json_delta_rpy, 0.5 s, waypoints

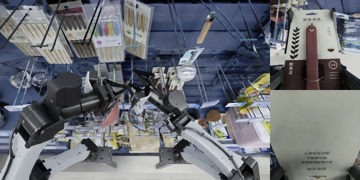R 231 15 1212, 56 79 25, 20 -42 89, 70. L 140 53 1249, 49 -75 -45, 18 -42 89, 70. Camera -102 -6 1707, 49 1 -87, 1 -100 -1

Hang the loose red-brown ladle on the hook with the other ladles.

{"right": {"position": {"x": -0.5, "y": 0.1, "z": -0.3}, "rotation": {"roll": -0.3, "pitch": 0.4, "yaw": 0.3}, "grip": 0.66}, "left": {"position": {"x": 0.0, "y": 0.0, "z": -2.0}, "rotation": {"roll": 0.3, "pitch": 0.6, "yaw": 0.3}, "grip": 0.96}}
